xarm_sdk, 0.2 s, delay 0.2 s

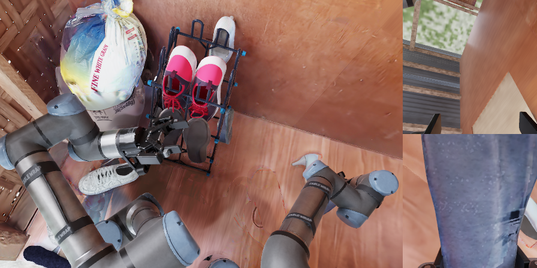R 426 -586 182, 16 -11 -98, 74 67 5, 71. L 272 38 611, 24 -88 42, 93 8 -36, 87. Camera 3 -14 1227, 42 2 -91, 28 -95 11
right.set_servo_cartesian([426.1, -586.2, 182.3, 177.2, 10.8, 132.0])
right.set_gripper_position(685)
left.set_servo_cartesian([272.1, 38.4, 610.7, -40.4, 56.6, -120.3])
left.set_gripper_position(841)

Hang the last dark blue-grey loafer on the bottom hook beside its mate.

right.set_servo_cartesian([481.4, -461.1, 209.4, 176.4, 1.2, 116.1])
right.set_gripper_position(290)
left.set_servo_cartesian([272.1, 38.4, 610.7, -40.5, 56.6, -120.2])
left.set_gripper_position(850)
